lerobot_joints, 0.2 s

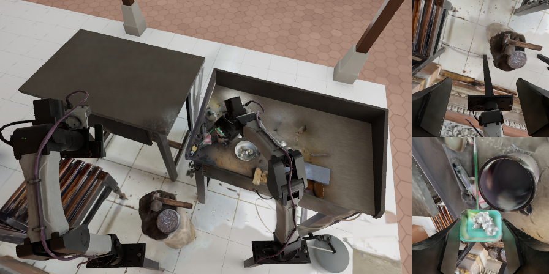R joints 20 120 100 -36 2 63, 487 -104 114, 54 17 -83, -55 -68 -49, 52. L joints 10 85 111 -88 6 9, 276 347 317, 48 -2 -88, -1 -100 1, 87. Camera -83 -22 987, 52 -1 -85, -2 -100 0
{"right_j1.pos": 20.1, "right_j2.pos": 120.2, "right_j3.pos": 100.5, "right_j4.pos": -36.1, "right_j5.pos": 1.6, "right_j6.pos": 63.3, "right_grip.pos": 60, "left_j1.pos": 10.1, "left_j2.pos": 85.4, "left_j3.pos": 111.1, "left_j4.pos": -87.5, "left_j5.pos": 5.8, "left_j6.pos": 9.3, "left_grip.pos": 100}

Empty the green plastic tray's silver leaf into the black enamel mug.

{"right_j1.pos": 16.5, "right_j2.pos": 123.2, "right_j3.pos": 103.4, "right_j4.pos": -39.3, "right_j5.pos": -11.6, "right_j6.pos": 66.2, "right_grip.pos": 12, "left_j1.pos": 10.1, "left_j2.pos": 85.4, "left_j3.pos": 111.1, "left_j4.pos": -87.5, "left_j5.pos": 5.8, "left_j6.pos": 9.3, "left_grip.pos": 100}
